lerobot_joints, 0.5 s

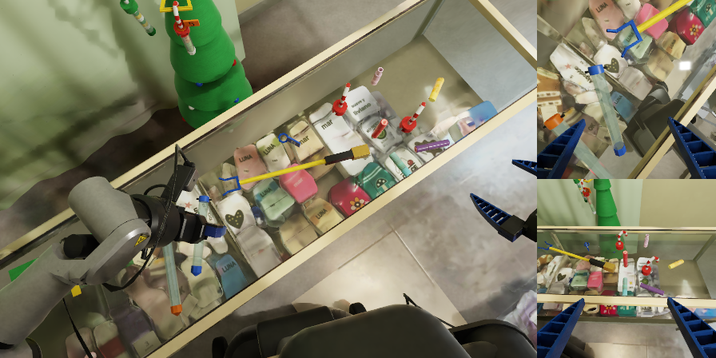R joints 62 -48 -70 -130 55 -57 44, 244 -410 246, 76 31 -57, 38 -93 -1, 102. L joints -53 70 -44 -118 -91 -78 -118, 332 144 93, 3 -33 -94, -47 -84 28, 102. Camera 186 31 910, 25 -6 -97, -25 -97 0
{"right_j1.pos": 61.7, "right_j2.pos": -47.9, "right_j3.pos": -69.8, "right_j4.pos": -130.2, "right_j5.pos": 55.4, "right_j6.pos": -57.0, "right_j7.pos": 44.5, "right_grip.pos": 100, "left_j1.pos": -53.4, "left_j2.pos": 69.8, "left_j3.pos": -43.8, "left_j4.pos": -117.7, "left_j5.pos": -91.0, "left_j6.pos": -77.5, "left_j7.pos": -118.1, "left_grip.pos": 100}

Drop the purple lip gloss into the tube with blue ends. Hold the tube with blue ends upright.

{"right_j1.pos": 61.7, "right_j2.pos": -47.9, "right_j3.pos": -69.8, "right_j4.pos": -130.2, "right_j5.pos": 55.4, "right_j6.pos": -57.0, "right_j7.pos": 44.5, "right_grip.pos": 100, "left_j1.pos": -73.0, "left_j2.pos": 67.6, "left_j3.pos": -67.3, "left_j4.pos": -119.6, "left_j5.pos": -99.3, "left_j6.pos": -74.8, "left_j7.pos": -138.1, "left_grip.pos": 100}
